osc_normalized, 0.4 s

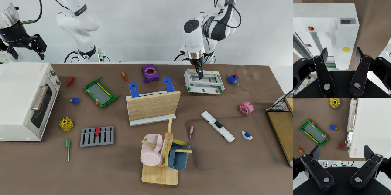R 505 -451 403, -12 -6 -99, 6 -100 5, 87. L 292 307 92, -3 35 -93, -100 -5 1, 65. Camera 1031 -35 884, -58 3 -81, 1 100 2

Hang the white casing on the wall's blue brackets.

[0.000, 0.000, 0.000, 0.000, 0.000, 0.000, -1.00, 0.001, 0.000, 0.013, 0.002, 0.014, -0.011, 0.52]
